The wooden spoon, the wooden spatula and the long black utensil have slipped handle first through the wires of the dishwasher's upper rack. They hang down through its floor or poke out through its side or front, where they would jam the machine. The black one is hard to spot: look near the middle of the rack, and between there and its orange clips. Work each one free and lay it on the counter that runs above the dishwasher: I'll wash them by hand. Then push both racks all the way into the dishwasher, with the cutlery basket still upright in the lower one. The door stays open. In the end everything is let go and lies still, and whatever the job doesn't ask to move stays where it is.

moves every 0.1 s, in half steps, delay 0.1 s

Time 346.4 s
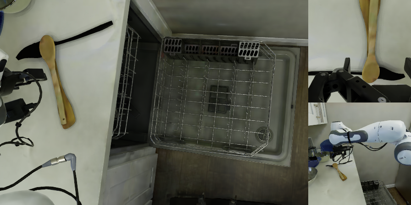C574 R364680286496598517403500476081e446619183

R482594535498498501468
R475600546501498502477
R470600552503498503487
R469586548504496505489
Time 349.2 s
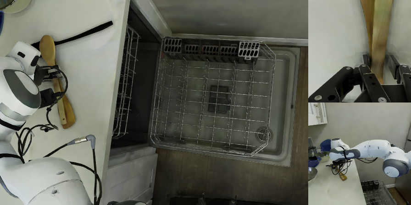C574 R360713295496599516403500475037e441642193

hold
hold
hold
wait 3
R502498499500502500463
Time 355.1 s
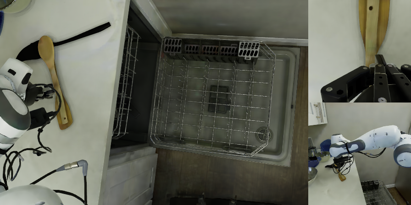C574 R364703277498600509404500473000e444619182

R516494451
R512494460496504501500
R511494463
R507494468497504499500
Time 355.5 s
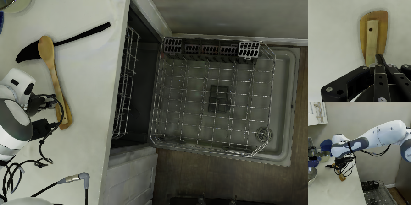C574 R366702270498600506404500473000e447613177

R504492473
R501492477
R502492480500502500500
R503492482
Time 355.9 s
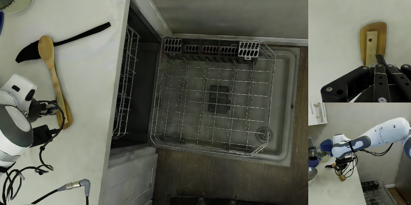C574 R367702266499600505404500474000e448610175

R501492485500502500500
R499492492
R497494497
R494494502
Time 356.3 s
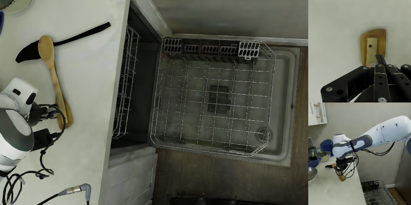C574 R368702263499600504404500473000e449608174

R494496502
R493494504
R493494504
R493494504
R493496504
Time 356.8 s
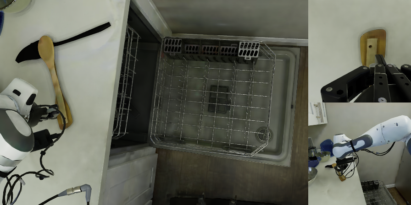C574 R368701262499600504403500474000e449608174

R495498504
R497498505
R497498505
R499498504
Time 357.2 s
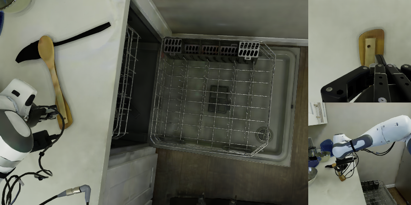C574 R368701262498600504403500474000e449608174

R499500504
hold
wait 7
R494518500497500499500
R489532497495498497500
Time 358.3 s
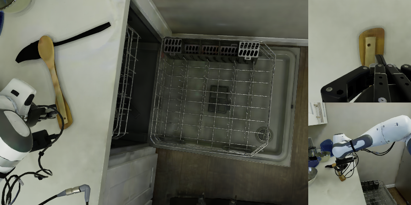C574 R368701263499600505403500474000e449609174

R488530495
R486534494493498498500
R482532491494498500500
R482528489494498500500
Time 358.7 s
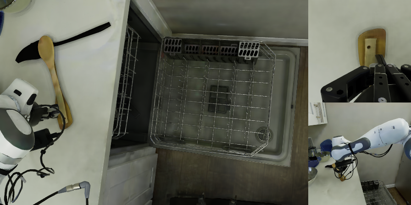C574 R367706263501600504403502474000e447611175

R484522488494498502500
R488518489494498502500
R491516490494498502500
R491510492495500504500
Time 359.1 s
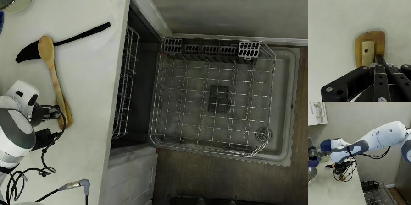C574 R366710263502600503404503473000e445613176

R491510492495500504500
R491510492495500504500
R491512492495500504500
R491514492495500504500
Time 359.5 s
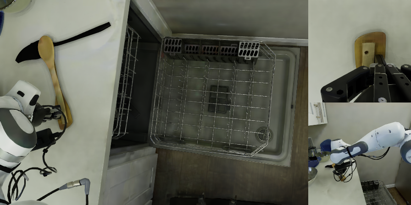C574 R366711263502600503404503473000e445614176

R491512492496500506500
R489508493496500506500
R489504493496500506500
R489500493496500508500
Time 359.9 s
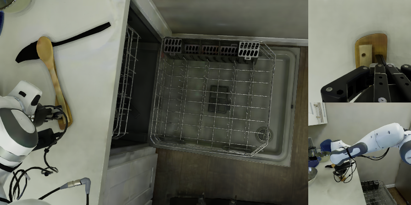C574 R366713262503600502404504473000e444615177

R489500493496500508500
R489500493496500508500
R492502494496500506500
R494502496
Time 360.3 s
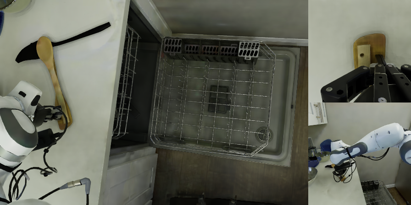C574 R365713262502600502404503473000e444615177

hold
hold
R509502501
R518502505
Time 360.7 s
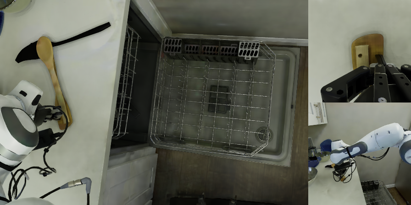C574 R365713262500600501403500474000e445615177

R528502508
R537502511
R544502511
R547502508500498500500
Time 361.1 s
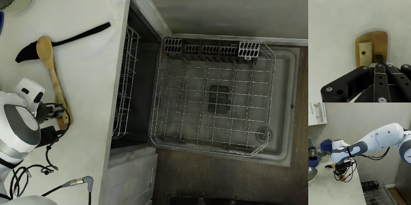C574 R366713264500600500404500473000e446615178

R548502505
R549502503
R551502500
R551502500499498498500
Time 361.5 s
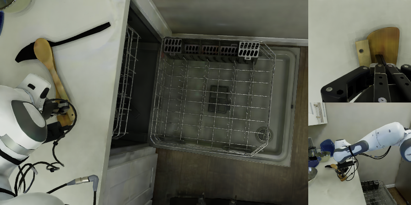C574 R370713266499600501404499473000e447613178

R553502502501492497500
R556502505501490497500
R558502511501482497500
R561500514501478496500
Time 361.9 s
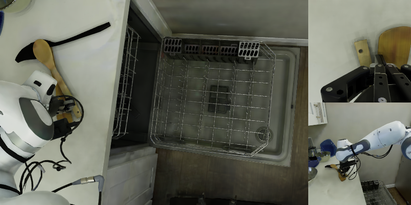C574 R375713268498600501405499470000e449612179

R560500516501474496500
R558498517501472497500
R554492516501470497500
R554492516501468497500
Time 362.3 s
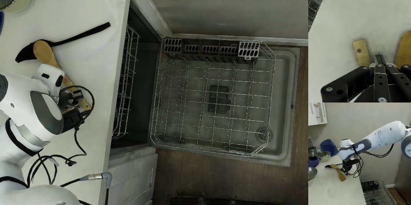C574 R381714272499600500409499458000e451611180

R539470509501478497500
R525446500501486497500
R514424491501492497500
R508410485501494496500
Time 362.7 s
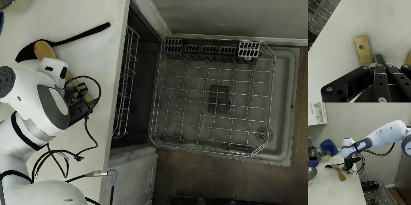C574 R385711275498600500414498450000e453610181

R508404487500496494500
R509406489500498494500
R513434494502498493500
R515460495501500491500
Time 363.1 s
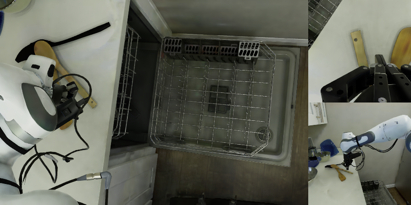C574 R383699273496600500414496448000e456607179

R518482496501500491500
R518492496501500491500
R518494496501500491500
R518494496501500491500
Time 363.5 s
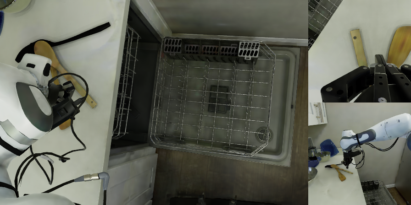C574 R383696273496600500415497448000e456606178

R514492498502500493500
R508492498
R503492497
R501494497
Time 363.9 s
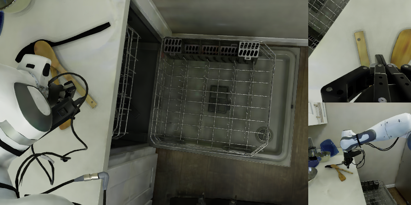C574 R385696273499600500415499447000e456606178

hold
hold
R503502501
hold
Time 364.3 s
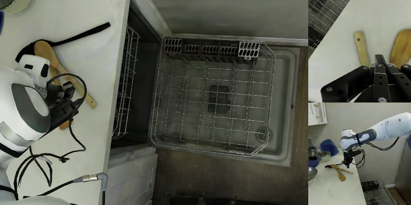C574 R385695273499600501415500448000e456606178

hold
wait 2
R532508494
R562512490501500504500
R604524483502500506500
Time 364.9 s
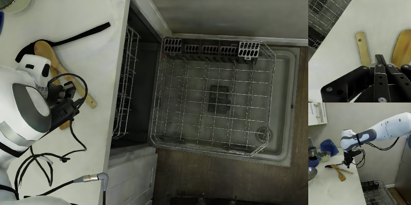C574 R387696273500600501414500448000e457605177

R629532477503498510500
R645544468504494513500
R649552460503494516500
R645560455503492516500
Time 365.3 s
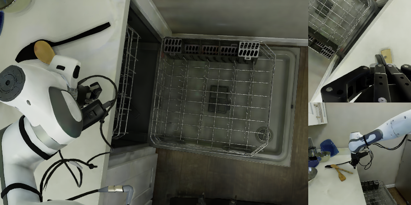C574 R404702272499600502413500450000e464599174

R636564454504494518500
R628570454506494517500
R625572457506494519500
R622576461506494517500
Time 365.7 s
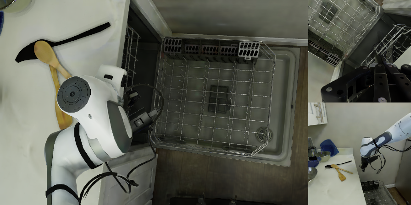C574 R424711268495600502414497450000e473593170

R621576465507494517500
R619576470507494517500
R617578473509494516500
R617580477509496516500
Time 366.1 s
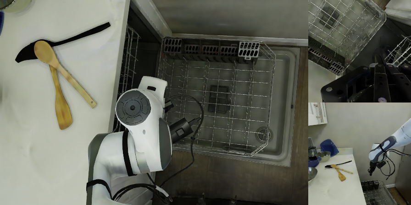C574 R445726262488599502415491449000e478592169

R618584481511496513500
R615590484510496511500
R613596486509496510500
R612602489509494510500
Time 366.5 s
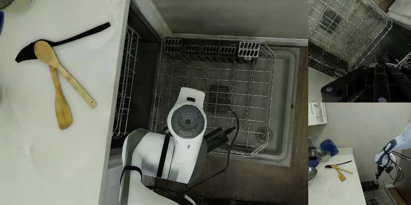C574 R461737257482598504415486449000e481592172

R615604492509494508500
R616608494509496508500
R616610494511496507500
R613612497511496507500
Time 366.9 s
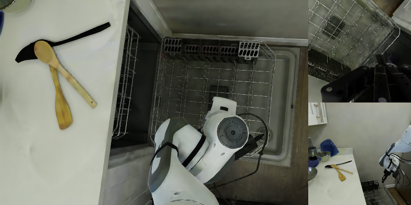C574 R478752253477597505416483448000e484597181

R610614502511496507500
R609618507509496508500
R609622507509496508500
R607626505509498508500
